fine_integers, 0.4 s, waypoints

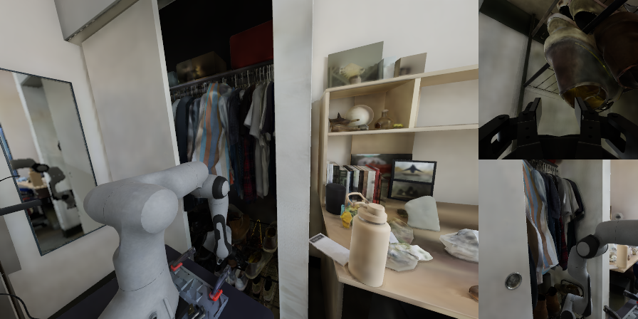R 549 19 -331, 50 -54 -67, 72 69 -1, 39. Camera -133 -413 494, 84 52 -17, 52 -85 -7
54919,1911,-33072,9186,21617,-4194,3940

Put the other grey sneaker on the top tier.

58176,-274,-37206,9572,21619,-4156,3946
